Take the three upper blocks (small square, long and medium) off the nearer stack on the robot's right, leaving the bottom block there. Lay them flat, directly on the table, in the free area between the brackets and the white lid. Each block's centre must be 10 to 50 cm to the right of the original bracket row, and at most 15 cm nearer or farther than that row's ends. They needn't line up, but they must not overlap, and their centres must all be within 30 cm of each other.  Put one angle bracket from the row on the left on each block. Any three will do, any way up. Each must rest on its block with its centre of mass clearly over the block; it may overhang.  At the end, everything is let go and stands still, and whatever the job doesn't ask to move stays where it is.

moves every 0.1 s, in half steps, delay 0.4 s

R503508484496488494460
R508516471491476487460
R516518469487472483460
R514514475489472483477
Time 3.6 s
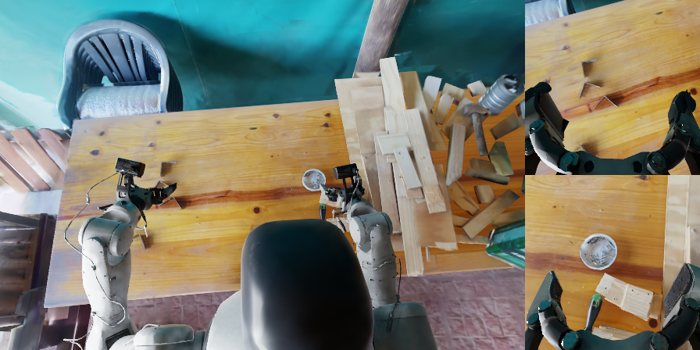C567 R561760355481556580598504521121e588755233 L418724342517557580598499480120e401734229

R512510477489472483489
R512510477489472483500
R513510481489470483500
R513512481489470483500e570464523
R513510481489472481500e576456526
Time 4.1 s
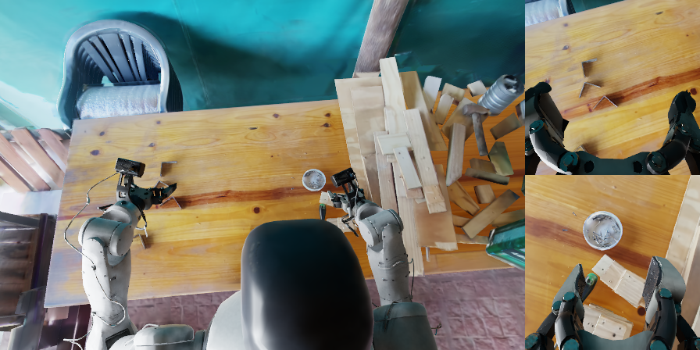C567 R562764348470565570590496543069e597752234 L418724342517557580598499480120e401734229

R512512477489470481500
R510512477489468483500
R512512479489470483500e564446531
R510512479489470481500e570436533
R514514477488470479500
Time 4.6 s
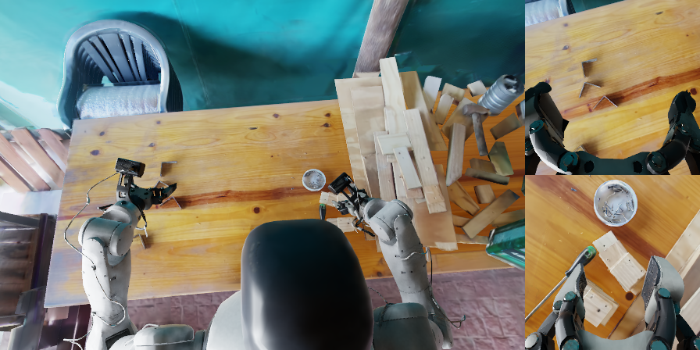C567 R564767341464577553574489566068e611745239 L418724342517557580598499480120e401734229

R512514477487470481500
R510512479489470483500e539446535
R510512479489470483500e541440537
R514512479489468481500
R512510479487470483500
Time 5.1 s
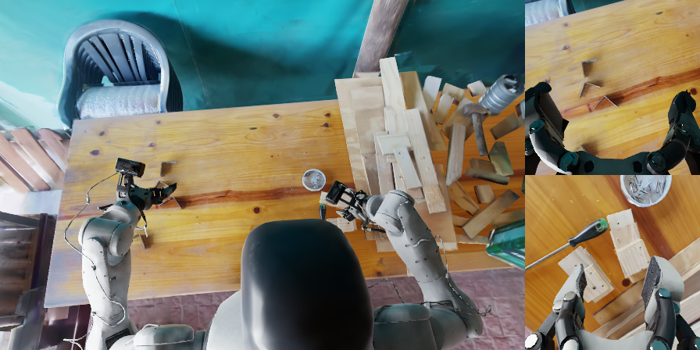C567 R566770335464587534551488585068e624733246 L418724342517557580598499480120e401734229

R510510479489470483500e513464535
R510510479489470483500e513460535
R512510479489472483500
R507506490495482490500
R503504492496490496500
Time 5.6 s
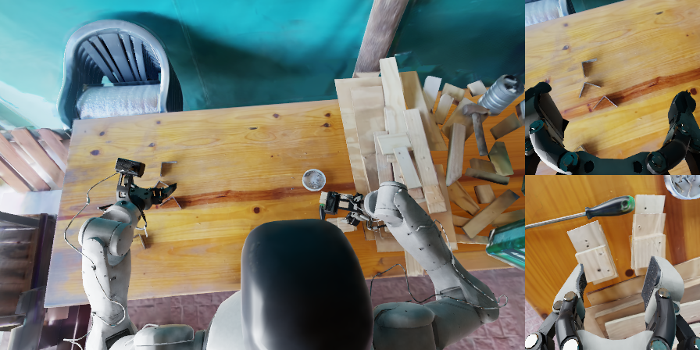C567 R568773328470594515523492597068e629724254 L418724342517557580598499480120e401734229

R503506488496492496500e513470513
R503506488496492496500e515462513
R511506491497490492500
R507506488496490494500
R505506488496492496500
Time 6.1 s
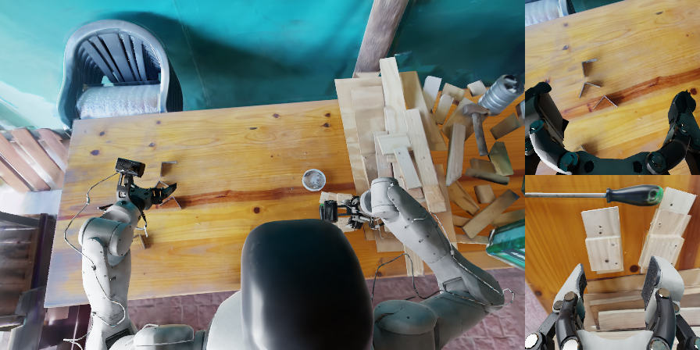C567 R569775324478597503505498600068e630719260 L418724342517557580598499480120e401734229

R501504492e506480506
Re508480507
R506498502
hold
hold
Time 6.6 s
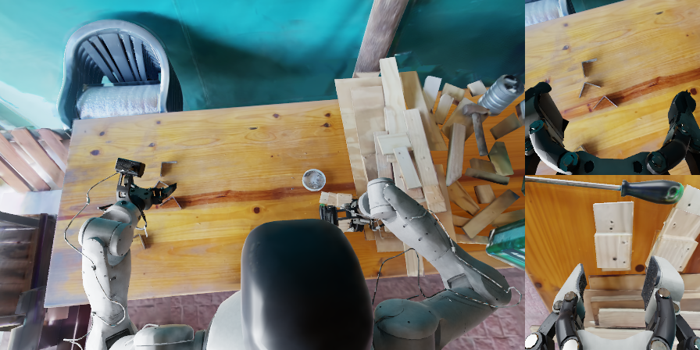C567 R571777321482598499497501600068e632715261 L418724342517557580598499480120e401734229

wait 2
R500516500
R500530498
R500534494498502500500
R498520496e506484504
R498516498e507478509
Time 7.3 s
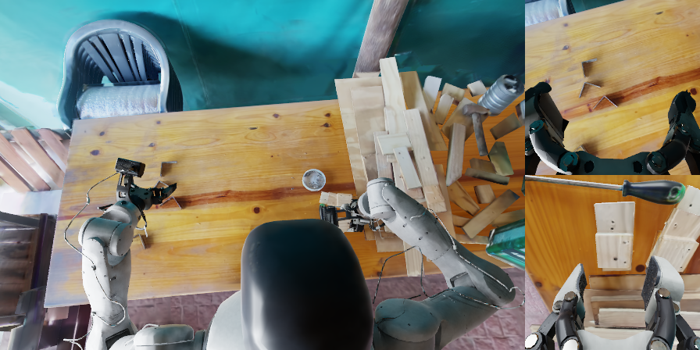C567 R571777321482598499497500600068e633713262 L418724342517557580598499480120e401734229

R508514503
R504516500
R502516498
R500516496
R498516496e502488504
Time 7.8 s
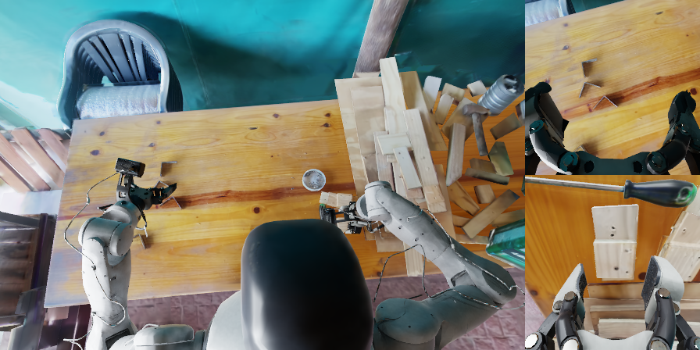C567 R571783321482598499498501600068e633711263 L418724342517557580598499480120e401734229

R498514498e504486506
R506506502
R504502502
hold
hold
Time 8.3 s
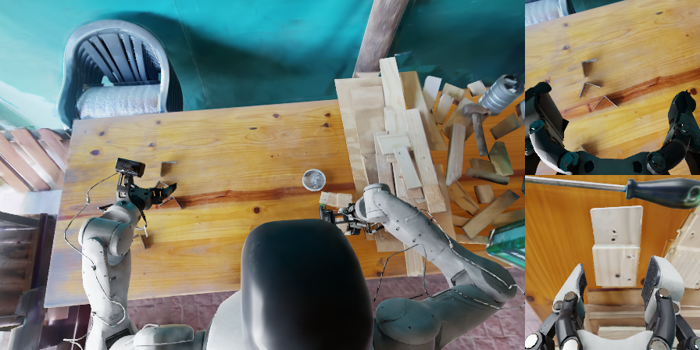C567 R571786320482598499498501600068e633711263 L418724342517557580598499480120e401734229

hold
R500500500500500500460 L500500500500500500460
R500500500500500500460 L500500500500500500460
R500500500500500500460 L500500500500500500460
R500500500500500500460 L500500500500500500460
R500500500500500500460 L500500500500500500460
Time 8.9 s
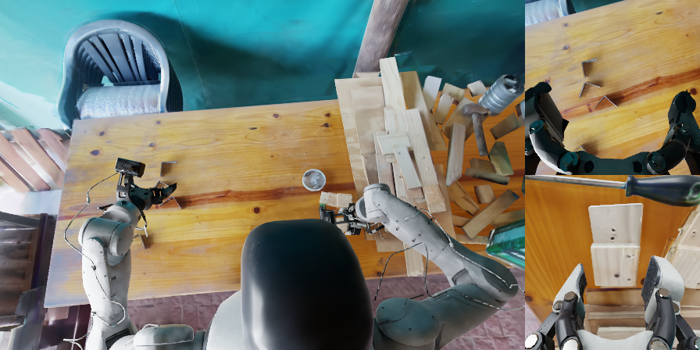C567 R571787320482598499498501600061e633710263 L418724342517557580598499480114e401734229

R500500500500500500460 L500500500500500500463
L500500500500500500478
L500500500500500500491
hold
hold
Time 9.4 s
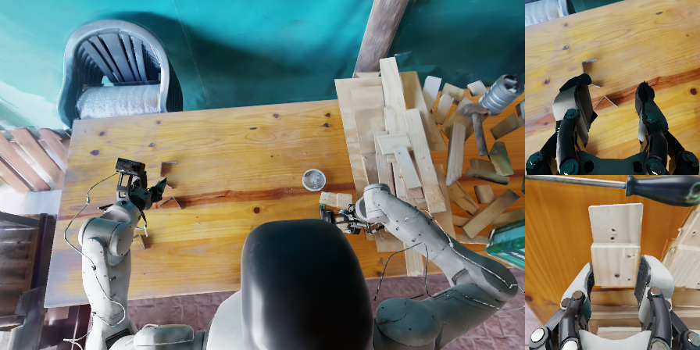C567 R571787320482598499498501600049e633710263 L418724342517557580598499480042e401734229

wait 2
R488478503 L492518505498502502500
R476456504 L485536511494502502500
R447460508502502502490 L479548512488502503500e472472498
R431478513504504502490 L479546514486504505500e462460503
R421492510502506502490e468514550 L477548512483506509500
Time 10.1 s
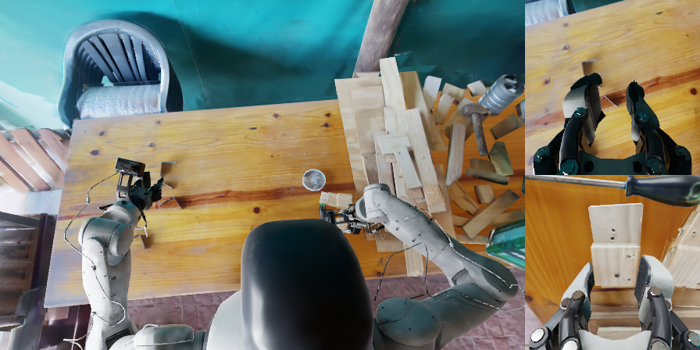C567 R571786320483598499498501600049e633710264 L418724343517557580598500480027e401733229

R421498506500508500490e466508552 L479546512481508507500
R425498508500508500490 L479544514481506507500
R425498508500508502490 L479544516483504507500e472462522
R425500508500508502490 L481544515483506507500e470458522
R425502508500508500490e454502551 L475544512483506509500
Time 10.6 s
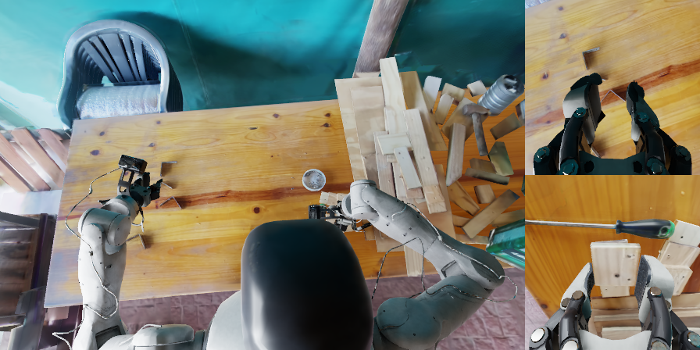C567 R558781322482598500504500600049e628713272 L414736346517566573597501476027e395728230

R425502508500508500490e454492553 L477544514483506507500
R429498511500508500490 L479544514483506507500
R427500509500508500490 L479542514483506507500e491476535
R425502508500508500490 L481542515484506505500e491474535
R425502506500508500490e445488544 L477542514483506507500
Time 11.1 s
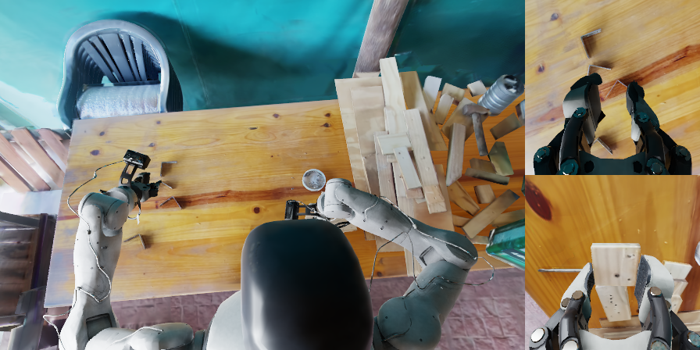C567 R540781324482598502513501599049e617716283 L409747349517578561595503470027e391721237

R425500508500508500490e444478546 L479542514483506507500
R429498511502508500490 L483542517483506507500
R427500509500510500490 L481542517483506507500e507484545
R427502507500510500490 L483542517484506505500e507480545
R425500508500508500490e435478533 L477542514483504507500
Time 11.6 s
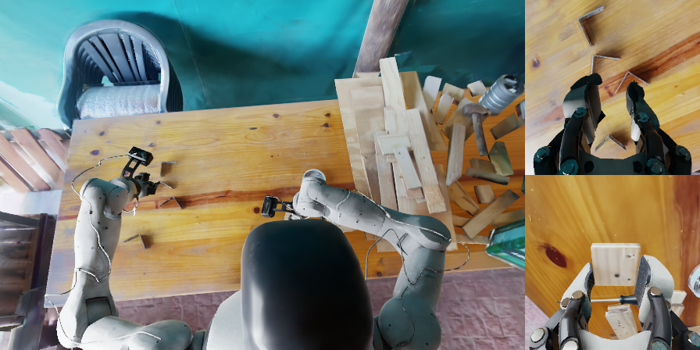C567 R522782327483598503523501597049e604717293 L403758352515587547593503464027e390717246

R425500506500508500490e433470533 L481542515483504507500
R431498513502508498490 L483542515484506505500
R433500507500508500490 L483538515486506505500e518482550
R442500504500508500490 L485532513488504505500e515478541
R454500503e455478513 L487524509490504505500
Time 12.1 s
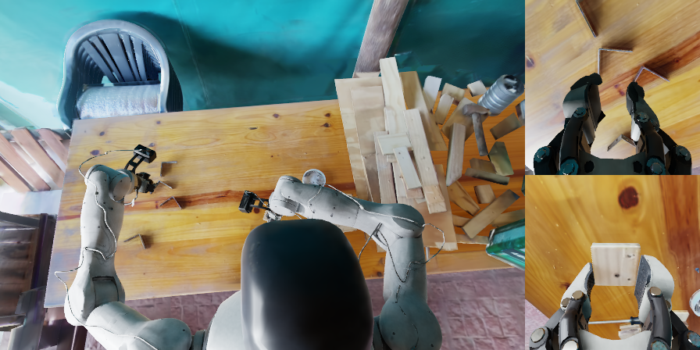C567 R503783329483598505532501595049e588715301 L398770356512594533591503459027e394715257

R472500502e475472512 L495512508
R481498507502502500490 L496510506
R478500502 L494512506
R474500498 L496514504498500500500
R478500498e477478508 L498512504e503486514
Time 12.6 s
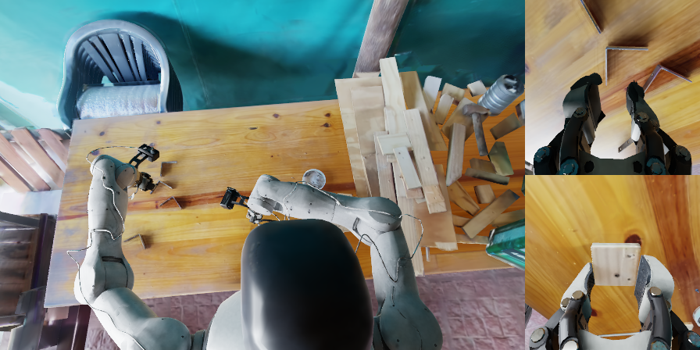C567 R490783331483598506538501593049e575712305 L395778358509597522589502454027e398712268

R482500499e479474508 L498508506e499484512
R488498505 L490506501498500504500
R488498501 L492506501
R486500499498502500490 L498506504
R484500499 L500506504
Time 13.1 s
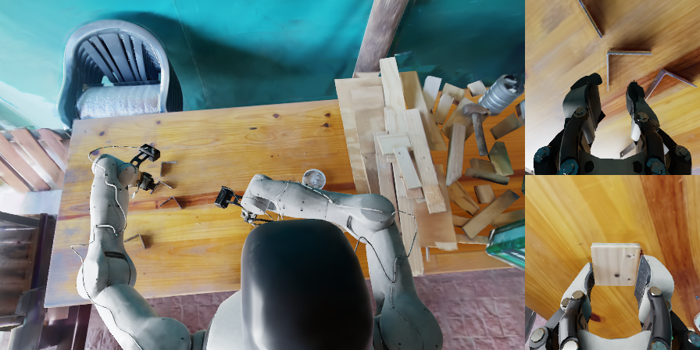C567 R485783331483598506539501592049e570709306 L394781360510597521589501454027e400711270

R488498497e488482505 L500504502
R494498496e494482506
Le500490506
Le500490506
R498498496 L494498500
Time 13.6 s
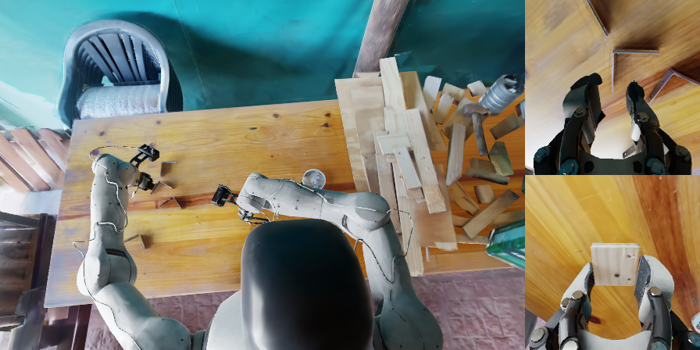C567 R482783332483598506540501592049e567707306 L393782360509598520589502454027e400710272

R496498496
R498500498
hold
hold
hold
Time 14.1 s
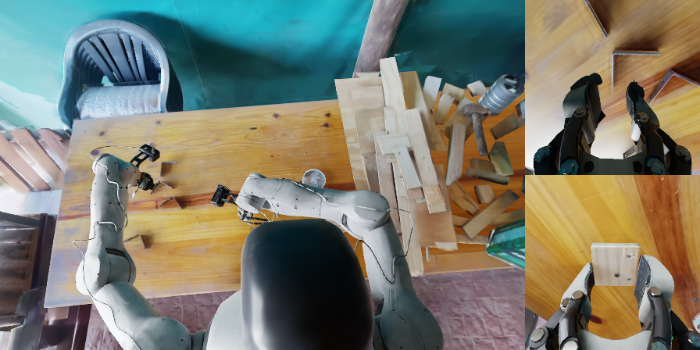C567 R482783332483598506540501592049e566705307 L393783360509598520589502454027e400709272

hold
R498518500 L498516502498504500500
R498534500 L496530502
R502538496 L500534500498506500500
R502524496 L502520498
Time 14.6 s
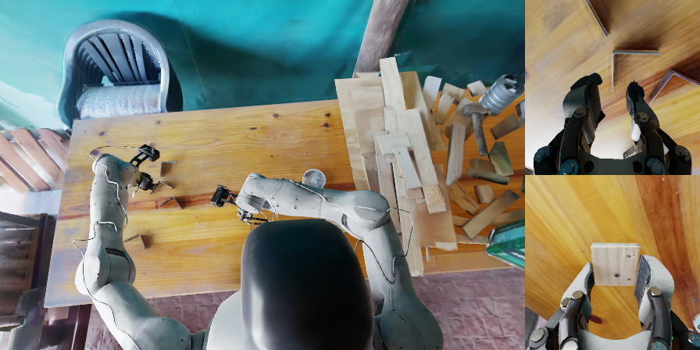C567 R482783332483598506540501592049e566705307 L393783360509598520589502454027e400709272

R500518498 L502514500
R500520500 L504516500
R502520498 L506518500
R502518498 L504516498
R500514498 L504514498
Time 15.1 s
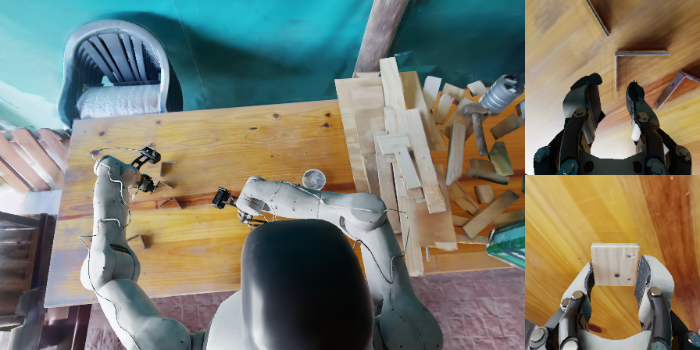C567 R482789332483598506540501592049e565707306 L391788360509598519587501451027e403710274

R500514498 L504512498
R500514500 L506514498
R500514500 L504514498
R500510498 L504510498
R500506498 L504506498
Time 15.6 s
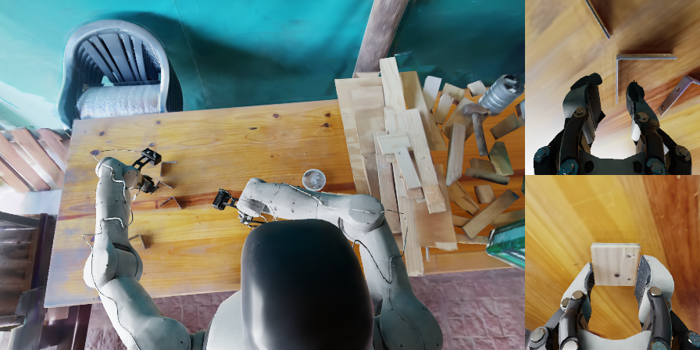C567 R482792332483598506540501592049e564709305 L391791360509598519587501451027e404710275

L504504500
L504502500
L506502500
L504500500
hold
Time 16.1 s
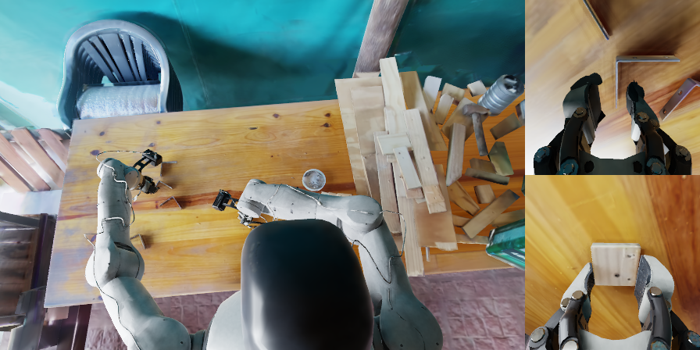C567 R482794332483598506540501592049e564710305 L391793360509598519587501451027e405711276

hold
hold
R500500500500500500518 L502500500500502500473
R500500500500500500518 L500500500500502500473
R500500500500500500516 L500500500500500500485
hold
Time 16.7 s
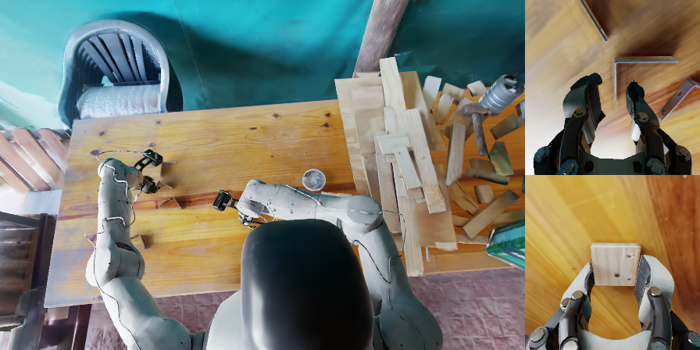C567 R482794332483598506540501592049e564710305 L392793360509598519587501451027e405711276

hold
hold
hold
R502472500 L504474498
R504446500 L508446497
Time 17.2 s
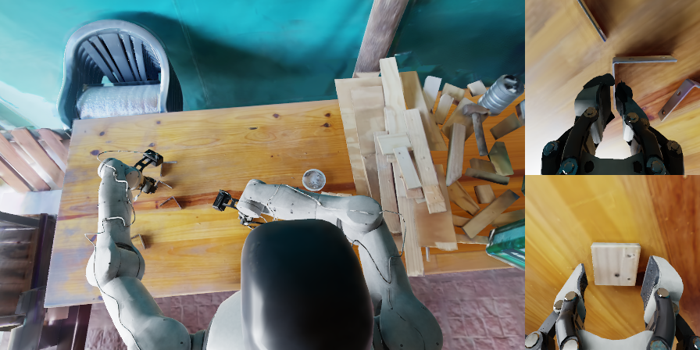C567 R482795332483598506540501592066e564709305 L392793360509598519587501450002e404711275

R520436504502498500500 L525446492
R538444501502496500500 L545462485
R556462498500494500500 L560482476502500500499
R562474497500490502500 L562492477
R569486495500490500500 L562500473500498500499
R569492493502490500500 L564500475
R569496493502490500500 L564500475e487496485
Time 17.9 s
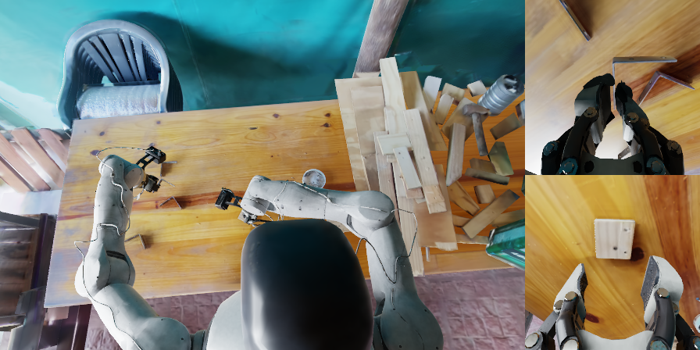C567 R487784331484598506537501593066e571705307 L399783358509598519587501451002e399711270

R571496493500490500500 L564500475500498500499e489494489
R571496495500490500500e561478487 L560500474
R569496495500490500500e559476484 L564500475500498500499
R571496495500490498500 L564504473
R569496495500492500500 L564502475
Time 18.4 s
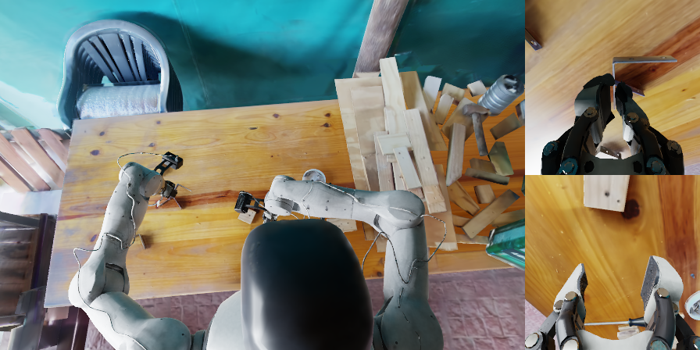C567 R504782329483598504528501596066e588702305 L416783352509598520589501454002e396713264

R569496495502492500500 L566502475498500500499e502498504
R571496493502490500500 L568502475500498500499e501494508
R569496493500490500500 L566500477
R569496493500492500500 L564498477500498500499
R569496495500492500500 L568500477
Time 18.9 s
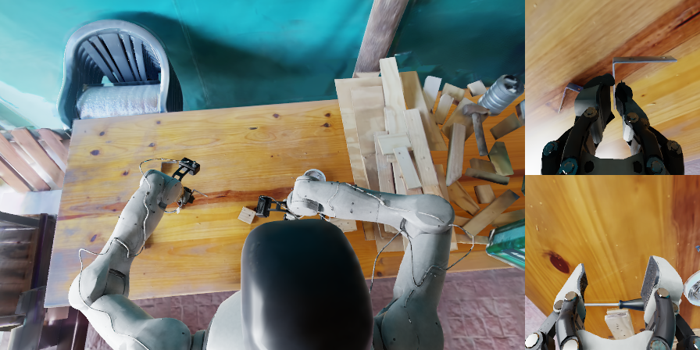C567 R520781327482598502518501598066e603698301 L431783346508598520590501456002e396714262

R571496493500490500500 L568502475
R571496495502490500500 L568502475500500500499e511498517
R569496493502492500500 L568502475500498500499e510494521
R569496493500492498500 L566498477
R569494493500492500500e542504451 L568498477502498500499
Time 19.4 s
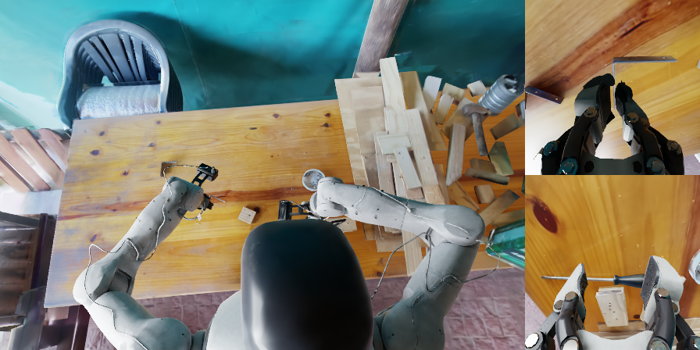C567 R538781324482598500508501600066e616695292 L448783340508598520591501458002e398715264

R540496497e527506466 L541498487
R534498497500498500500 L537500487
R538496495500494500500 L535500487e508486521
R544496497500496500500 L545500485e510482527
R526498500 L522496496
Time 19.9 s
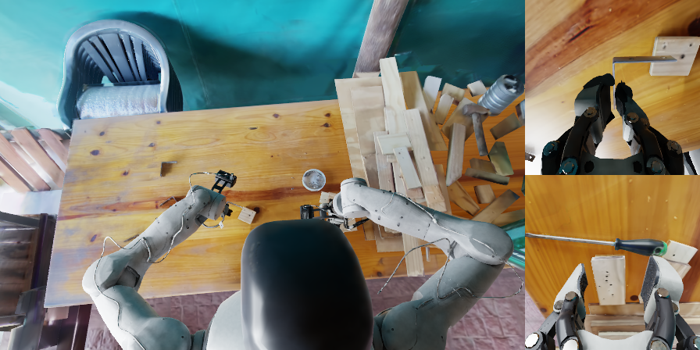C567 R554780322482598499499501600066e627694282 L464783334507598520592502461002e401716268

R520498500 L518496495
R520496500502498500500 L521498494
R522496500 L523500494500500500499
R518498499 L518500495e505482518
R516498499 L512498497e501476518
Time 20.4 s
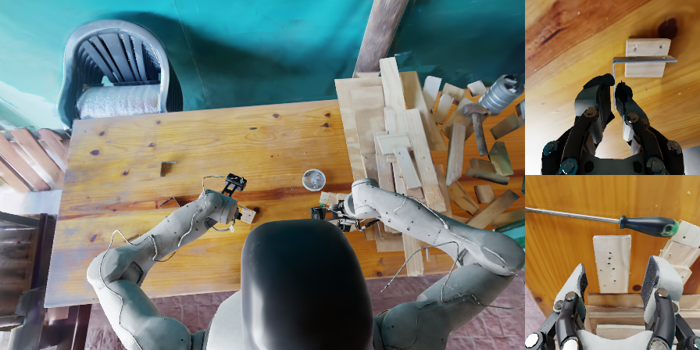C567 R562780321482598498495501600066e631693276 L471784331507598520592502461002e404714272

R512498499 L508496501
R512498499 L510498499
R512498499 L512498497
R512498501 L510498497
R508496501 L506498498e501488510
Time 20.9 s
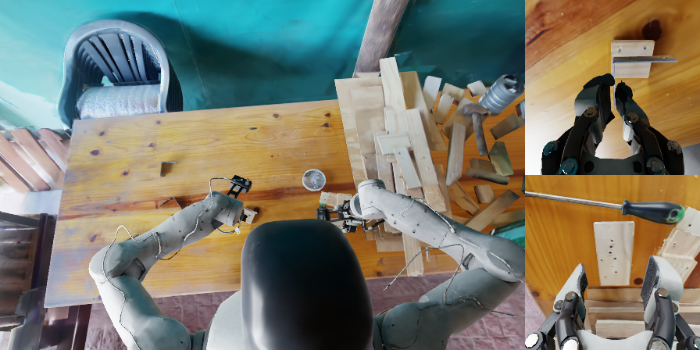C567 R566780321482598498494501600066e633693273 L475784330507598520592501461002e405713275

R504496502 Le499488508
L500498504
hold
hold
hold
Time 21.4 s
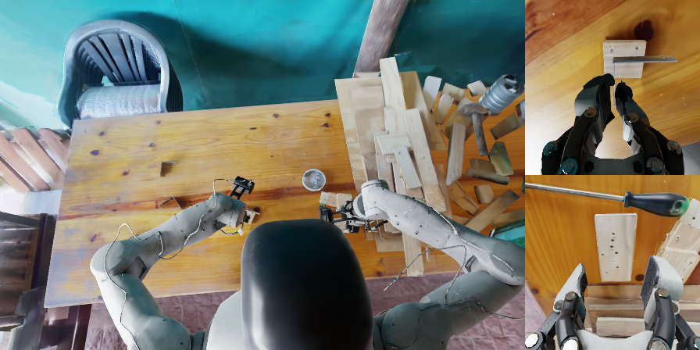C567 R568780321482598498494501600066e634693271 L478784329507598520592501461002e406712276

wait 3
R500516498 L498510502
R500528500 L498518502500502500499
R502532496 L500522498498504500499
R500520498 L500514498
R500518498 L500512498
R498518500 L502512498
R498518498 L502514496e500494504
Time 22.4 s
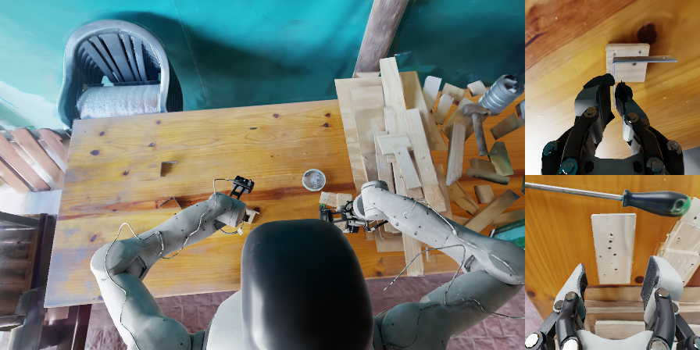C567 R568783321482598499495500600066e634693272 L477785330507598520592502460002e406712276

R498516498 L500512498e500492506
R500514498 L498508500
R500514498 L498506500
R500514498 L500508500
R498512498 L500508498
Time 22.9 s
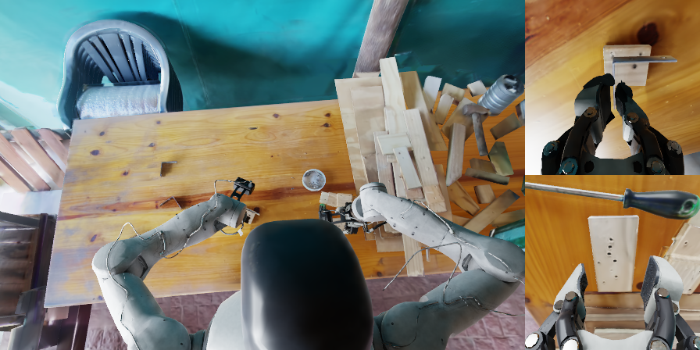C567 R569787321482598499495500600066e633694272 L477788329507598520591501460002e406712277

R498506498 L502506496
R498504498 L502502496
L502502496
hold
hold
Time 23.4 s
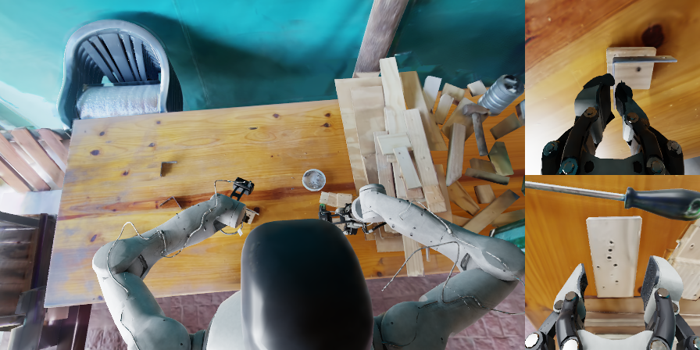C567 R569789321482598499495500600066e633695273 L477790330507598520592502460002e406712277

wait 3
R500500500500498500460 L502500500500502500525
R500500500500498500460 L502500500500502500525
R500500500500500500460 L500500500500500500518
R500500500500500500460
R500500500500500500460
R500500500500500500460
hold
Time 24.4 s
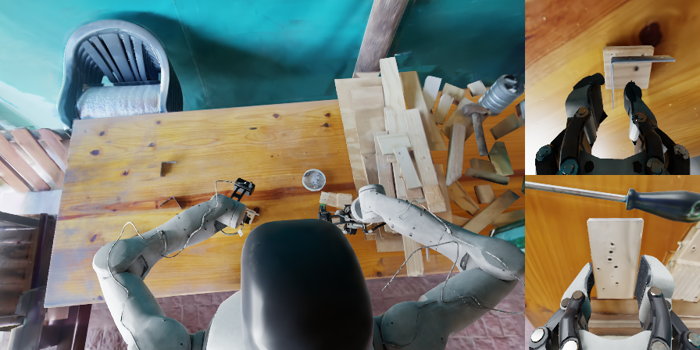C567 R569789321482598499494500600049e633695273 L477790329507598520591501459023e407712277

R490476499 L488476499
R480454498 L476454496
R456456501 L454458497502502500500
R442472500502504500490 L440474493500506500500
R432488493500506500490 L431490489498510502500
R430492495502506500490 L431494491498512504500
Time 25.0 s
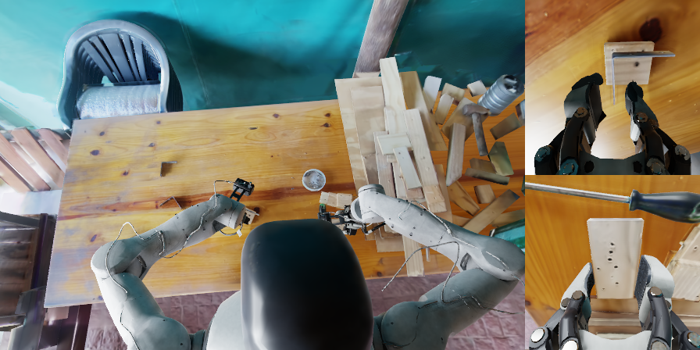C567 R568787320483598498494501600049e632695274 L476788329507598519591501459025e405711276

R430496493502508502490 L429498489498512504500
R431498491500508502490 L429498489498512504500
R433498489500508500490 L429500489496514504500
R431498491500508500490e461524535 L431498489496514504500
R431498489500508500490e459526533 L429498491498512504500
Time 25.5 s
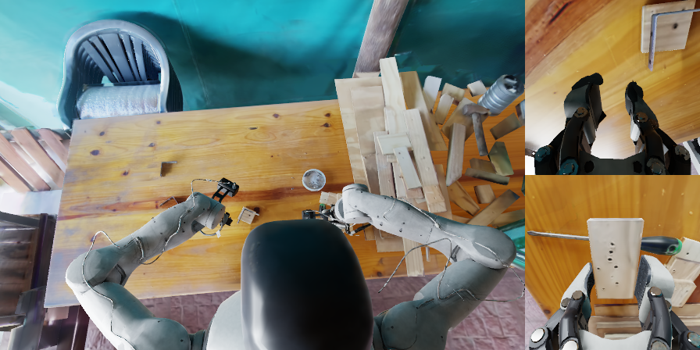C567 R553783319483598500501500600049e627695281 L461783327508598517587502451025e395704269

R431500489500508502490 L427500490498512504500
R431500489500508502490 L427500488498512504500
R432500491500510500490 L427500490498512504500
R432498491500508500490 L427500490496514506500
R432498491500508502490 L427500490496512506500
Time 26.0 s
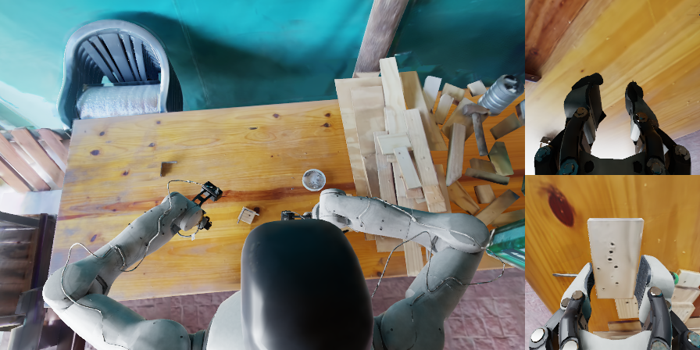C567 R536783316483598502509500600049e618700290 L444783323507599513580502440025e388699260

R431498491500510502490 L427500488498512504500
R431498491498510500490 L425500488498512504500
R431498491500508500490 L425500488498512504500
R432498493500508500490e438498525 L429498491498512504500
R432500491500508500490e436496523 L427498488496512506500
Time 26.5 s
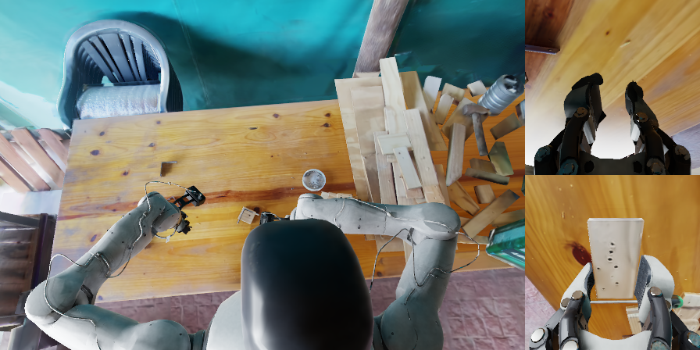C567 R519783314483598503518500598049e605703298 L427783320506599509571503430025e383694253

R434500495502510500490 L427500490496514504500
R434498491500510500490 L427500490498514504500
R433500489500510500490 L425500488498512506500
R431498491500510502490 L429498487498512504500
R431498491500508502490e433494507 L427498488498512504500
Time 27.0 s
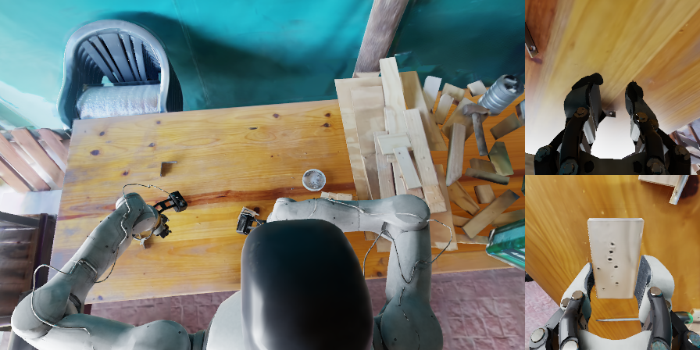C567 R502783312483598505527500596049e589705304 L409783317504600506561502421025e381690247

R436498491500508500490e437490507 L431500489496510504500
R450498496502506500490 L443500490496508504500
R460498497500506500490 L454498493498506502500
R476500498 L472498496
R480498496 L476500496
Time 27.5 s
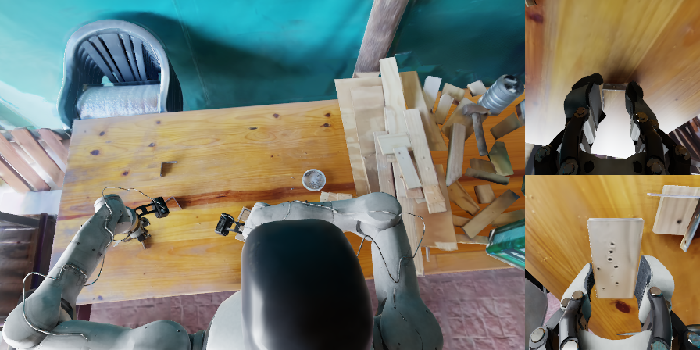C567 R485783309483598506536501593049e574707306 L391783314501600503550502414025e380688243

R480498498e478484502 L476500496500502502500
R478498496e476482502 L474500494
R484498505 L480500495
R488498501 L482500497
R488498501500502500490 L484500497
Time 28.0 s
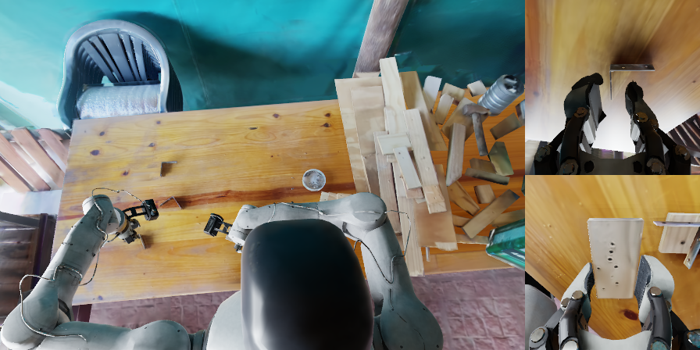C567 R477783308483598506539501592049e565706306 L383783313500600502546501411025e379688242

R488498499 L486500497500502500500
R488498499 L486498495
R488500497e488486501 L484498497
R494500500e492486501 L490500497
R500498506 L494500498
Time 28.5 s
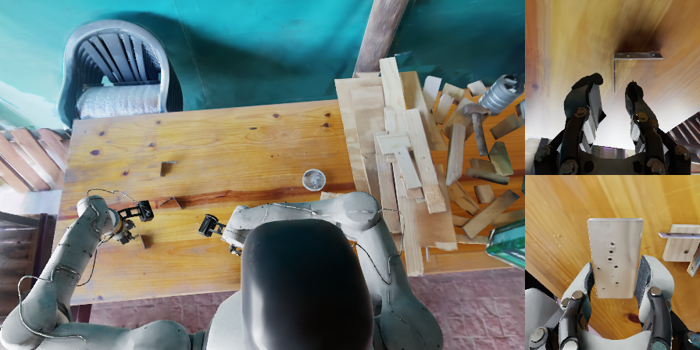C567 R473783308484598506539500592049e561704306 L379783312500600502546501411025e379688241

R500498504
hold
hold
R500516502 L494516496
R500530502 L492528493
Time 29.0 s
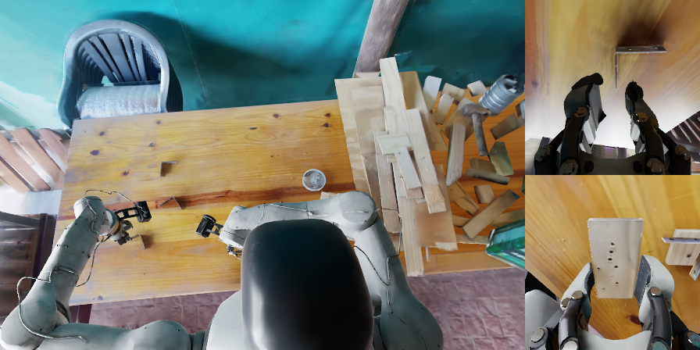C567 R472783308484598506539501592049e558703306 L377783312500600502545501411025e379687241

R502536498 L495532490
R502522496 L500520494
R500518496 L500518498
R500518498 L502518502
R500520498 L502518498
R500516498 L502516498
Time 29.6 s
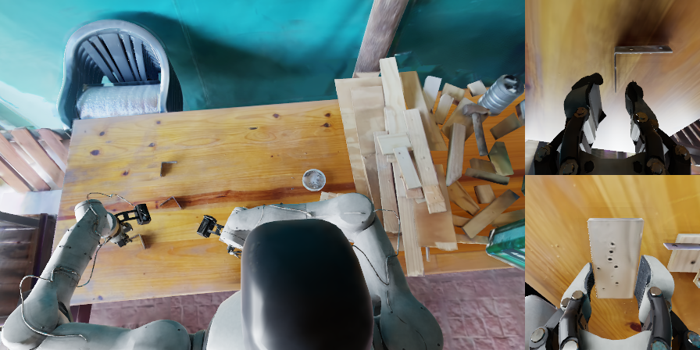C567 R472788308484598506540501592049e558705306 L376787311500600502545502411025e379688241

R500514498 L500514500
R500514498 L502512500
R500514498 L502512500
R500512498 L502514500
R498508498 L500510500
